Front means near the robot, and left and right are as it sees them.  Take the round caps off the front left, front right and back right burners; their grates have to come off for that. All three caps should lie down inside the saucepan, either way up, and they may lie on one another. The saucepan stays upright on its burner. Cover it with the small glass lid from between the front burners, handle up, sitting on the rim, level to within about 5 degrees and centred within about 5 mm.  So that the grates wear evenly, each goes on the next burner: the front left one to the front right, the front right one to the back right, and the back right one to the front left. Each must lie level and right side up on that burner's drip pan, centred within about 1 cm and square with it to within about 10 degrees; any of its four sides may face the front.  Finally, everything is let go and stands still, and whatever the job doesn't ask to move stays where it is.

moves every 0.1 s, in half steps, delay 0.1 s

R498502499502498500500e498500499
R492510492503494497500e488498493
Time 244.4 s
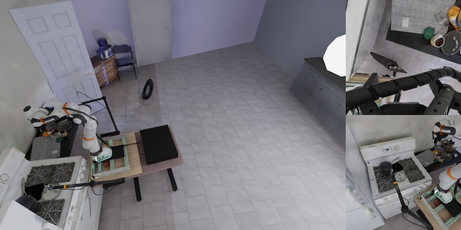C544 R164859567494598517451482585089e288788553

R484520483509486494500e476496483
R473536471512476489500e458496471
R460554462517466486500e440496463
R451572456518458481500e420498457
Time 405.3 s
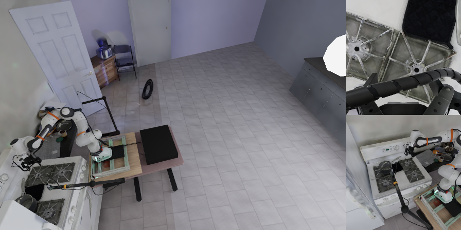C544 R159907478513597480412502453089e223824584

R428628490494500501500
R451612472
R468594466e452558480
R481568470497498505500e466544485
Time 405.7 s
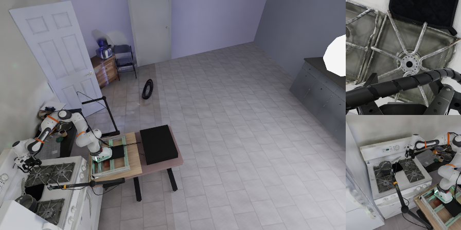C544 R153922478514597479412503453089e218831584

R488552474497498505500
R491538479
R494532481
R494526483
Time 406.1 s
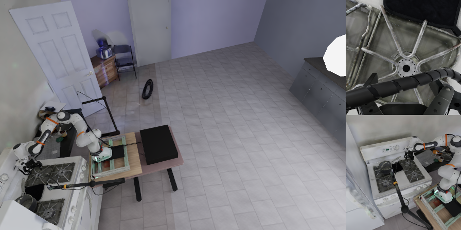C544 R152926477515596478412502453089e215834583

R494522483
R494520483
R494520483
R494520485
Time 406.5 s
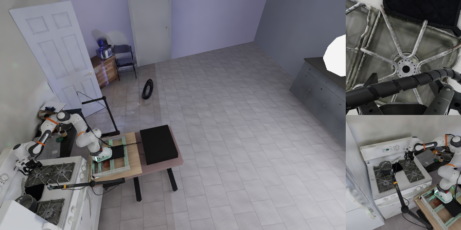C544 R152927476514597478412501452089e215835583

R497518486
R498512490
R499504494
hold
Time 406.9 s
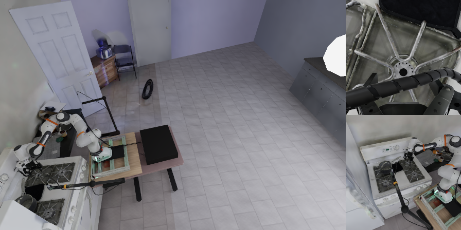C544 R152929475513597477412500452089e214836582

hold
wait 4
R504510499
R505522497
R505530495
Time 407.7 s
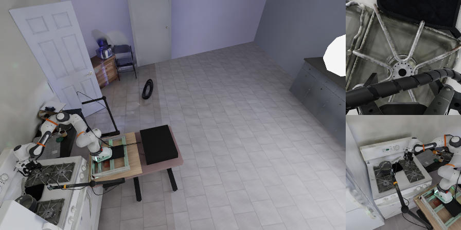C544 R151930475512597478412500453089e213836582

R508534492
R508530492
R508526492
R505516497
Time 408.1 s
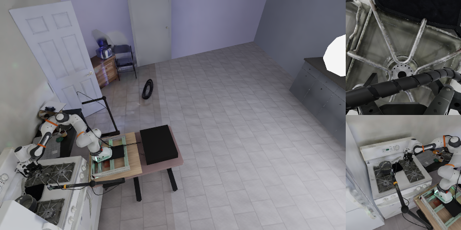C544 R152933474512597478412500453089e213837581

R505510497
R504506499
R504506499
R504506499
R504506499
R504506499
R504504499
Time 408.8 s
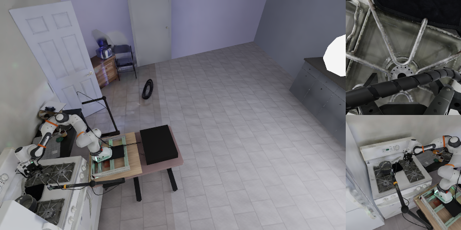C544 R152934473512597478412500453089e212838581

R504502499
hold
hold
hold
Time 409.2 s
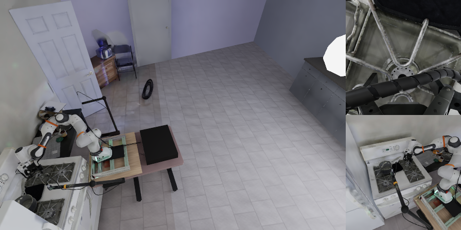C544 R152935473513597477412500453089e212838581

hold
R500500502500500500466
R500500502500500500466
R500500502500500500470
R500500502500500500480
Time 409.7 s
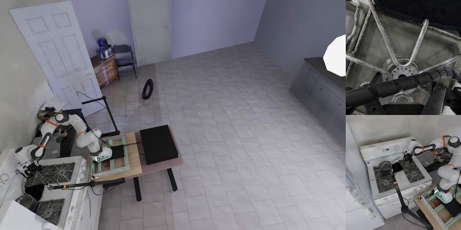C544 R152934473512597477412500453070e212838581

R500500502500500500486
R500500502500500500486
R500500502500500500486
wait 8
R500486502
R501474504
R502472510500496500490
R504470516500490500490
R504470516500488500490
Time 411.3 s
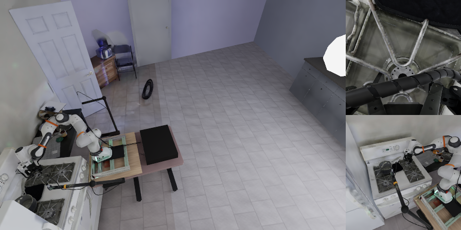C544 R152934475512597477412500452070e213838582

R503470514500486500490
R503470505500488500490
R502470501500490500490
R503470497500492500490
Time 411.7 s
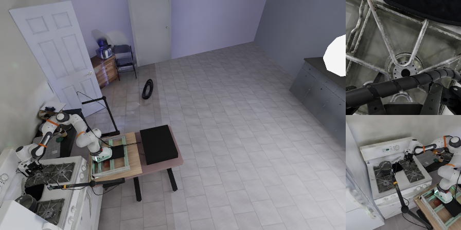C544 R153934476513597478414500450070e213838583

R503470497500492500490
R501470498500494500490
R501470498500494500490
R500474498
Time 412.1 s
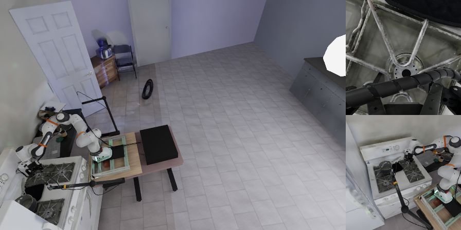C544 R153933476513597478415500448070e214838583

R500480498
R500490498
R500496498
hold
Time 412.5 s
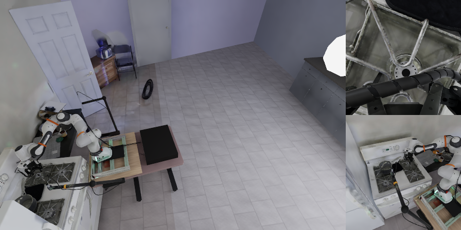C544 R153931476513597478415499447070e214837584

hold
R496500501
R496500501
hold
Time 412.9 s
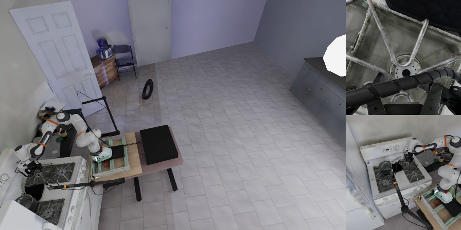C544 R153930476514597478415500447070e214837583

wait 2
R498512500
R500520500
R500524498
R497526497
R497522495
R494518493
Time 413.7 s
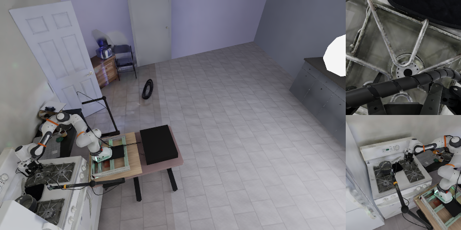C544 R154933477515597479415502447070e214837583

R492514494
R492512492
R492510492
R492510492
R494510491
R494510491
R494508491
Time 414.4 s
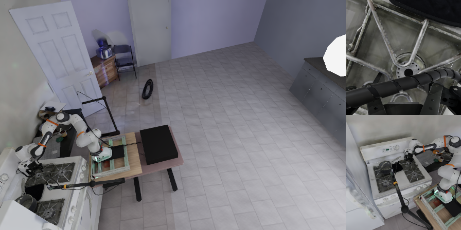C544 R153934477515597479415501447070e213837583

R494506493
R495504495
R497504497
hold
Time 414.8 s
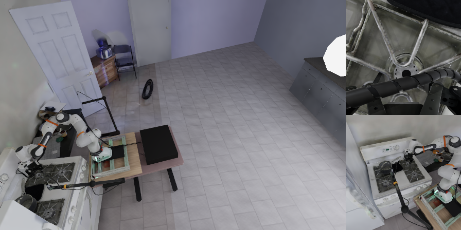C544 R153934476513597479415500447070e213838582

hold
hold
R500502500502500500514
R500502500502500501500
R500504500505500503500
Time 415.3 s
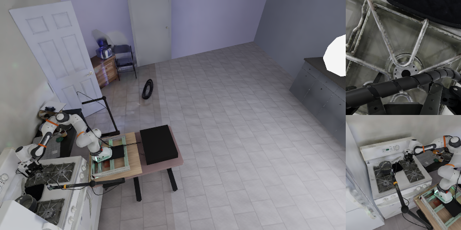C544 R152934476512597479416499446081e213838582

R504504499507502503495
R506506501509502502490
R507506504509502502493
R506506507511502502500
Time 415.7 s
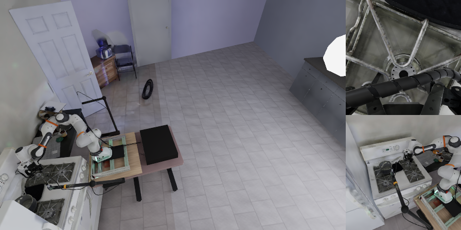C544 R152935475511597480416498446073e213837581

R506506509511502504500
R507506511513502503505
R507508513513502503505
R507506515513504501510
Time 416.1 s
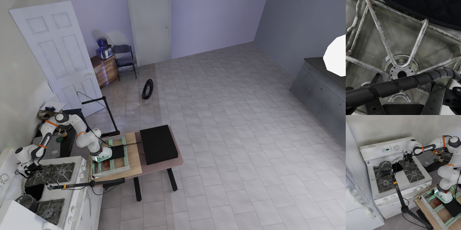C544 R151935474509598482416497446079e212837580

R508506517512504499507
R506492519510504500509
R505478523510502500500
R504464526510502500500
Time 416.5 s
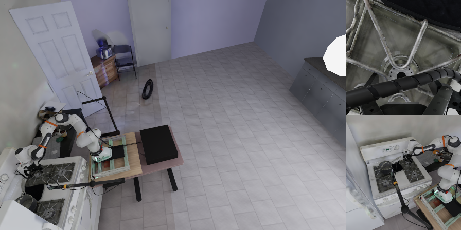C544 R151934474507598483416497446089e213836580

R506452525508502498500
R509450522507502496500
R514454524505502495500
R516466523504502493500
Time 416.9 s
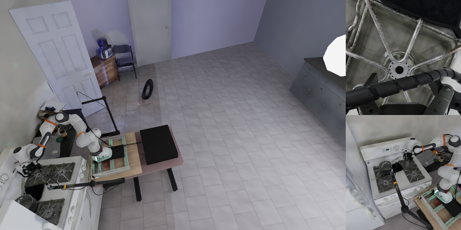C544 R150928475505599485416496447089e214833579

R517474521504502493500
R517482521503502493500
R519488518503500493500
R519490518502500491500
